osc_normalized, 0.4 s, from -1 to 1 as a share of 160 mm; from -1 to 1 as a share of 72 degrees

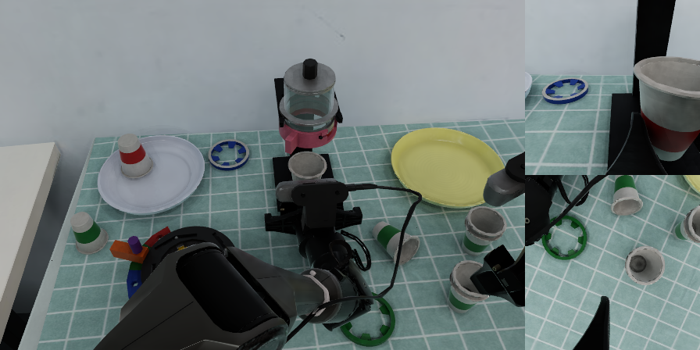R 279 -204 154, 32 19 -93, 49 -87 -1, 87. L 492 7 43, 99 8 -12, 8 -100 -1, 42. Camera 17 49 586, 68 4 -73, 1 -100 -4

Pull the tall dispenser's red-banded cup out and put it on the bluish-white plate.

[0.005, 0.029, -0.016, -0.001, -0.002, 0.007, -0.76, 0.000, 0.309, 0.018, -0.352, -0.011, 0.253, 0.37]
